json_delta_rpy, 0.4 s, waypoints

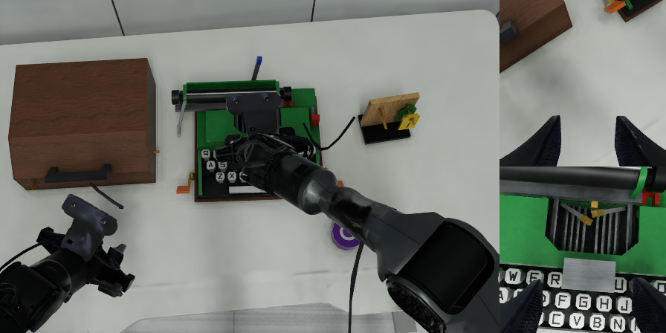R 394 -57 109, 51 1 -86, 5 -100 2, 62. L 229 185 140, 46 -19 -86, -53 -84 -9, 36. Camera 23 -17 946, 37 -2 -93, -7 -100 0

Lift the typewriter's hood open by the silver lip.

{"right": {"position": {"x": -7.3, "y": -1.1, "z": -8.4}, "rotation": {"roll": 1.0, "pitch": 0.5, "yaw": -4.9}, "grip": 0.62}, "left": {"position": {"x": -0.1, "y": 0.0, "z": 0.1}}}
